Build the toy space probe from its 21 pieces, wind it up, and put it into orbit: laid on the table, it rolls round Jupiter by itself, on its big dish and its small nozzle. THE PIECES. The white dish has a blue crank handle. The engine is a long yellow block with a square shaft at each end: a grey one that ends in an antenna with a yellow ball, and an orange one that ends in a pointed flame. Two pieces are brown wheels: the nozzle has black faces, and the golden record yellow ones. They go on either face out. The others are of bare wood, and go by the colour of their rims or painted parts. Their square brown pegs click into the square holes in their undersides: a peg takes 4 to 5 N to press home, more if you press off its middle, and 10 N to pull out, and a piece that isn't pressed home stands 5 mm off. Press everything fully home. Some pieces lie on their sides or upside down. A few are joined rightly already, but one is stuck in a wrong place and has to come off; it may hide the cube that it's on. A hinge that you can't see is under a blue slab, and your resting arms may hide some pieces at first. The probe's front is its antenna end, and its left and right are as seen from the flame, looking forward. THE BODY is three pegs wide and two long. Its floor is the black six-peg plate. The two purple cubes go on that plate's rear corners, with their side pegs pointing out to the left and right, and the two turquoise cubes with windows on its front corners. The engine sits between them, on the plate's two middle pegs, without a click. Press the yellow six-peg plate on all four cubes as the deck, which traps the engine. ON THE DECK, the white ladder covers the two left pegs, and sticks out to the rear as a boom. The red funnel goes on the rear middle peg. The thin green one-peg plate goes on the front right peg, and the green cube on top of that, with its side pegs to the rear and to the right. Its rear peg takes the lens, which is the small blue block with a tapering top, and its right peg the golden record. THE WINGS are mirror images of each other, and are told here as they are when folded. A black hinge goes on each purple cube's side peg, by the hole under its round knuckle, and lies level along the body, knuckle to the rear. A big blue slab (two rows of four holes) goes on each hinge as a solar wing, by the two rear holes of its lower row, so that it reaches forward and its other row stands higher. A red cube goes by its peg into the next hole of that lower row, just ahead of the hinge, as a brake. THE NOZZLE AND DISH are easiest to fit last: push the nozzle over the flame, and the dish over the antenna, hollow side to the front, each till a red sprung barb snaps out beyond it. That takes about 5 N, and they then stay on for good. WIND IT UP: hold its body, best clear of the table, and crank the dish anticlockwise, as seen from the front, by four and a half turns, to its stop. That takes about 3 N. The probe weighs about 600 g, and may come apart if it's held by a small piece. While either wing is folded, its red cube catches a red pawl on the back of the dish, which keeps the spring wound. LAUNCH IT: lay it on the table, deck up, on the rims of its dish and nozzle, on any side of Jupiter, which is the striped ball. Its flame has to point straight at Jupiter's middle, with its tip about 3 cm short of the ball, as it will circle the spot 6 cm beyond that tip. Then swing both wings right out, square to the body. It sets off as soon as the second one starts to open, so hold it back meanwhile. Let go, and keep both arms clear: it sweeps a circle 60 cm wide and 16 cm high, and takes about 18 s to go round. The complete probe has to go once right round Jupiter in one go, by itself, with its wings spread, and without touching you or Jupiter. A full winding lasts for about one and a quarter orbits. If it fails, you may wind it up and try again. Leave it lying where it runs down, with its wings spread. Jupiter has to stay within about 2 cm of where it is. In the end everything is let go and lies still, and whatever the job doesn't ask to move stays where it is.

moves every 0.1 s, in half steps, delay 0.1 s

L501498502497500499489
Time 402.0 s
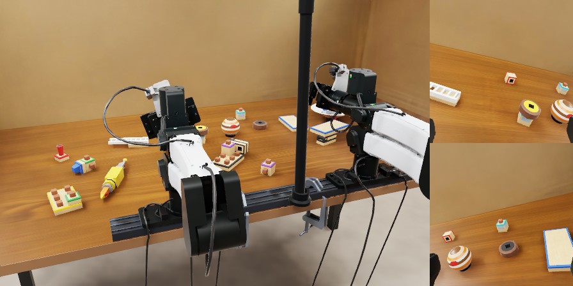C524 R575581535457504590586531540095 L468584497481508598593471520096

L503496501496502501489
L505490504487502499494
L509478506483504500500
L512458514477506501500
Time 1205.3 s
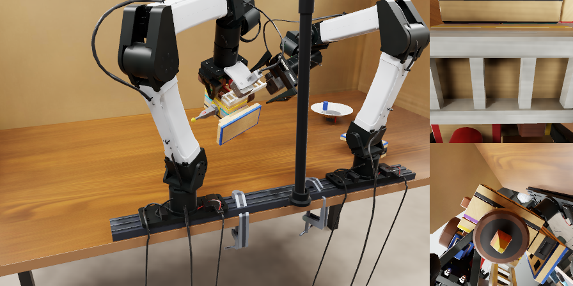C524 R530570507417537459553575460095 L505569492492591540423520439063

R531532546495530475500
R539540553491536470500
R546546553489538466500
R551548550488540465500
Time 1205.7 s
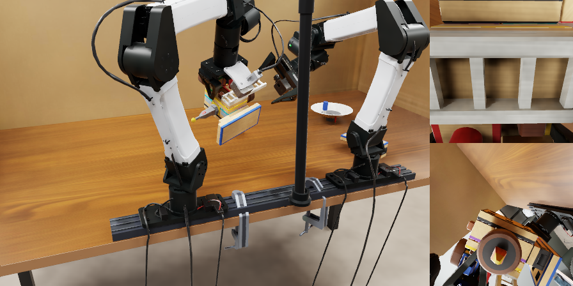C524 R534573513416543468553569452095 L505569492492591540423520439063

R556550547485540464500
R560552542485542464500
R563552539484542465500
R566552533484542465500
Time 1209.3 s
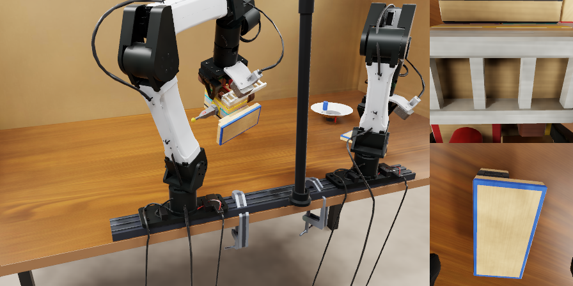C524 R621605521493600506428499431095 L505569492492591540423520439063

R519510470488514489500
R516510470489512491500
R516510470489512491500
R513510472489508491500
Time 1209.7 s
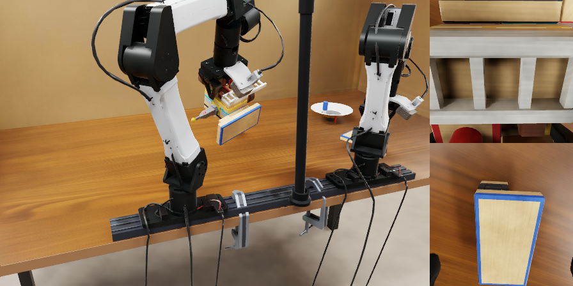C524 R623605520495600504425499434095 L505569492492591540423520439063

R509508474490506492500
R506508477490506492500
R507508478492506491500
R507508478492506491500
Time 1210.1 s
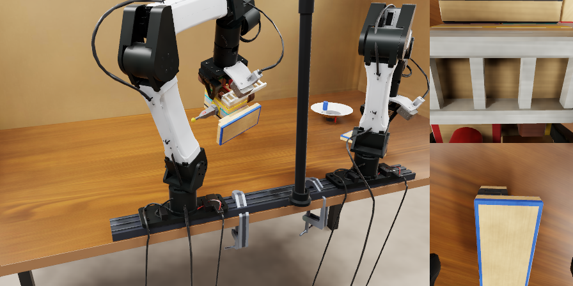C524 R624605519496600503424499436095 L505569492492591540423520439063

R505508479493504493500
R505508479493504493500
R505508479493504493500
R505508479493504493500
R505508479493504493500
R505508479493504493500
R504506485494502495500
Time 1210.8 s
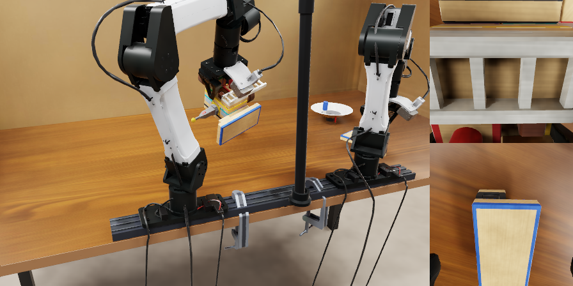C524 R624605519496600502423499436095 L505569492492591540423520439063

R503502491497502495500
R501502494
R501500497
R501500497
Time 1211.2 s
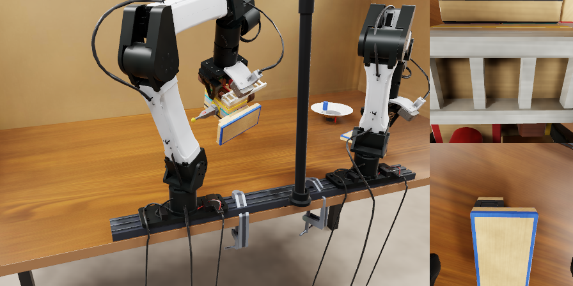C524 R625606517499600500422499437095 L505569492492591540423520439063

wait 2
R499504498
R499506498
R500512500
R501518502
R499526503
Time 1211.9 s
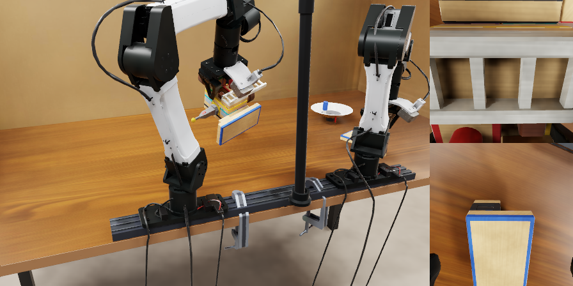C524 R624607516499600499422498437095 L505569492492591540423520439063

R501534504
R501540504
R499542503
R498532501
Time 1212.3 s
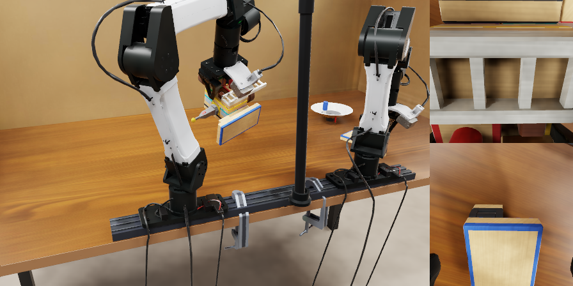C524 R625611517500600501422500437095 L505569492492591540423520439063

R497528502496498501500
R498526504
R498526501
R497522502
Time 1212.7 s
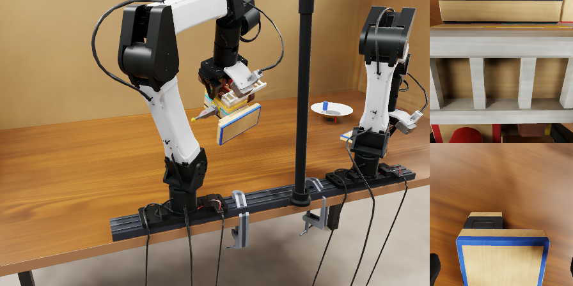C524 R625616516500600500422499438095 L505569492492591540423520439063

R498520504
R498522504
R497520502
R497516502
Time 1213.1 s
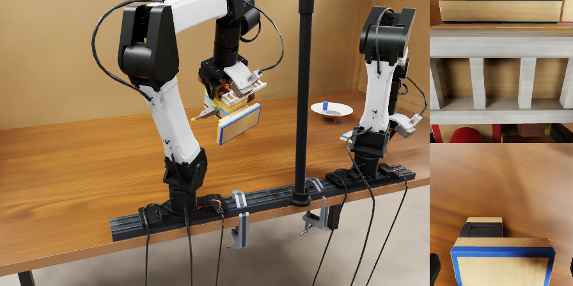C524 R625618516500600500422499438095 L505569492492591540423520439063

R497514502
R498510504
R497508502
R498508504
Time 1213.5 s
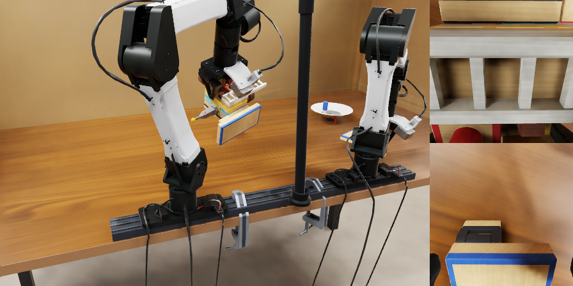C524 R625620516499600499422499438095 L505569492492591540423520439063

R498508504
R498508504
R498508504
R498506504
R497504502
R497504502
R497504502
R497504502
R495504503
R495504503
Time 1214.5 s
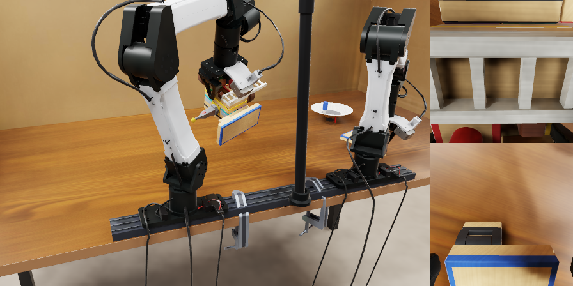C524 R625620516499600499422499438095 L505569492492591540423520439063

R497502502
hold
hold
hold
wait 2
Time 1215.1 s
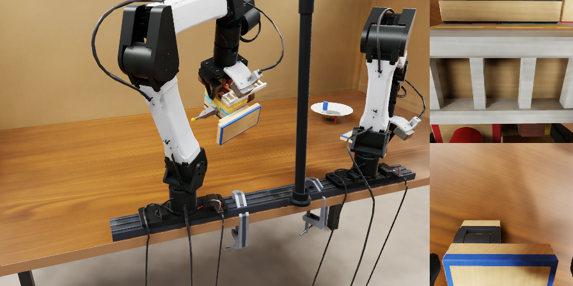C524 R624620516499600499422499437095 L505569492492591540423520439063

hold
hold
hold
R501500502499500498460 L500502500499498498490
R501500502499500498460 L500502500499494498490
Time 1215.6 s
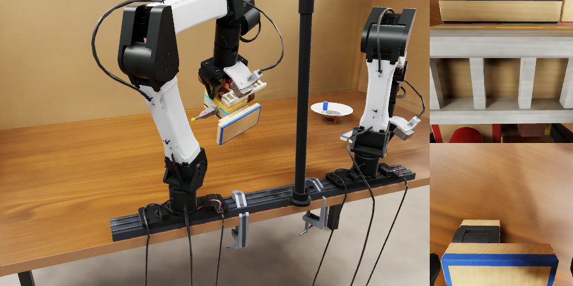C524 R624620516499600498422498437085 L505569492492591540423520439063

R501500502500502500460 L498506501498488494490
R501500502500502500460 L496508501497480492490
R500500500500502500460 L493512500495470486490
R501500502500502500460 L493516500496462483490
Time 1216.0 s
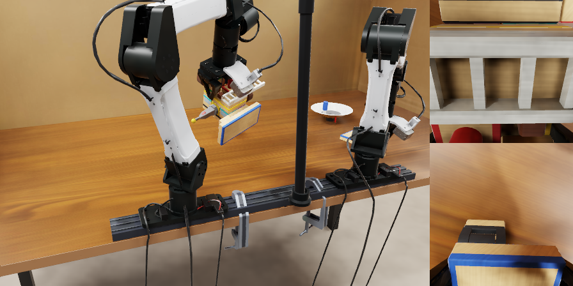C524 R624621517500600498422499437064 L504569492492592539427521435063

L493520500494454480490
L492524498493452478490
R501496502 L492528498493450478490
R500492500 L492528496493448478490
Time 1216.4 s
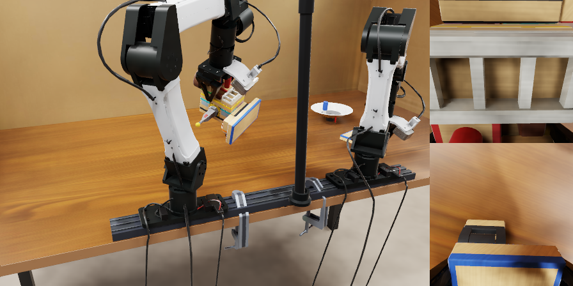C524 R624621517500600498422499437064 L501570493491592537445526421063

R501480502500500500490 L492532496491448480490
R502470506502498499490 L492534496488446479490
R500458514506490498490 L491536494488446479490
R502448528512484497490 L493536493490448478490
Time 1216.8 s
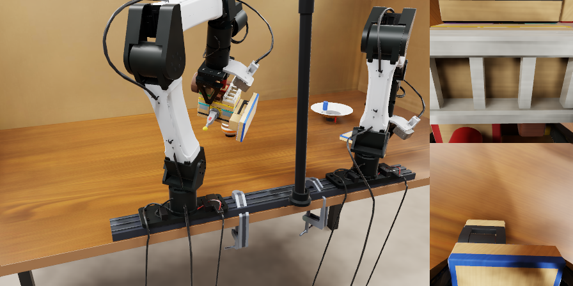C524 R623620515499600496422496437064 L499572494491594533470529409063

R500450539517472496490 L493534490491448480490
R494454545519464496490 L494534492491448480490
R488464547519456496490 L496532493491446480490
R483466550522450497490 L496534493488446479490
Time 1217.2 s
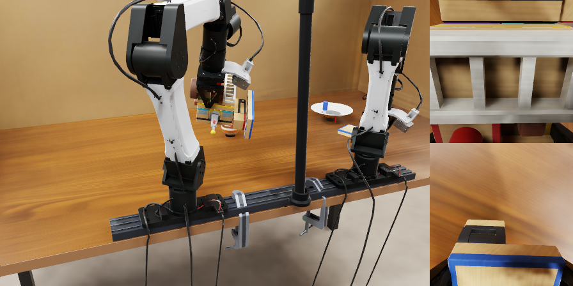C524 R623615519501600499430500429064 L496574493491595528497528404063

R480470552523446499490 L496534493488446479490
R479468558526446499490 L497534492491446480490
R476468557526444499490 L498534489491446480490
R472468558526444499490 L499532491491446480490
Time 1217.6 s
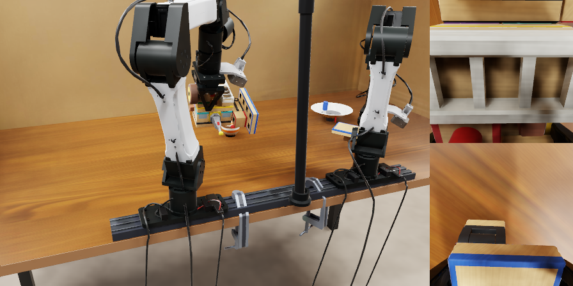C524 R621615523502600504447504416064 L494577493492597524521525406063

R471468556526444499490 L497530492489446481490
R469468555526444499490 L497530492489446481490
R466468552526444499490 L496532491489446481490
R464466551526442499490 L498532489489446481490
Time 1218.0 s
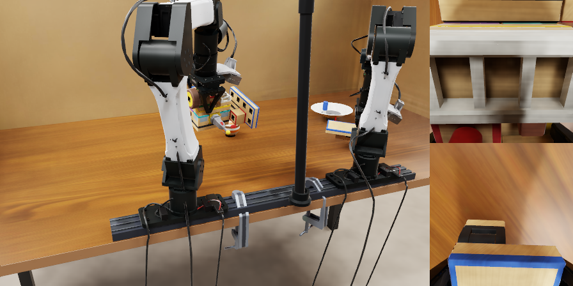C524 R617614529501599511470511405064 L492579493494598520547521414063

R462466550525442498490 L499532491489446481490
R461468549525442498490 L499530491489446481490
R459468547525444498490 L500530490489446481490
R460468544524444500490 L500530490490446482490
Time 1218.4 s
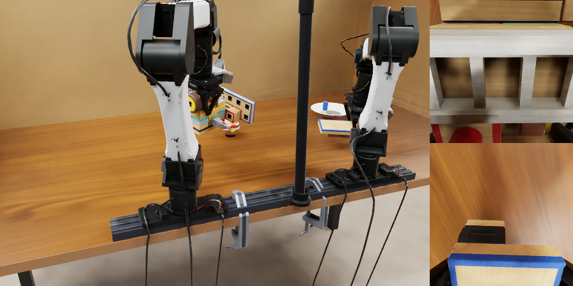C524 R612613535499598519496519402064 L490581493496599516570514430063

R459468540524446500490 L500530490490450482490
R460470537522450500490 L500528490489456483490
R464470532520456501490 L503526491490462485490
R474472525517468503490 L508522490492474488490
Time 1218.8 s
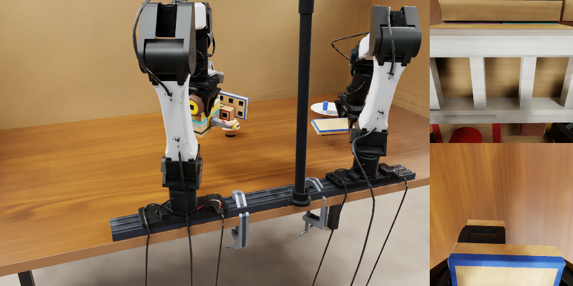C524 R607612539495597525523526406064 L488583492499599513587507451063

R477474523517474503490 L508522490493478490490
R475474524517474503490 L506520491493480490490
R472474524516472502490 L504520492493478490490
R471474522516472502490 L503520491492478491490
